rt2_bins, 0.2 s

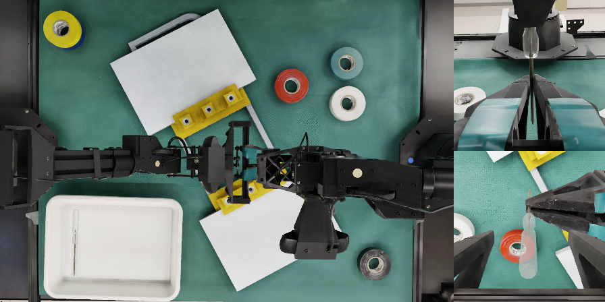R -2 -109 229, 0 0 -100, 0 100 0, 56. L 0 -103 160, 1 -100 0, -100 -1 0, 2. Camera 33 20 884, -2 -2 -100, 2 -100 2

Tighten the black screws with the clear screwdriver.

0 128 128 127 128 128 129 194 128 128 128 128 128 128 255
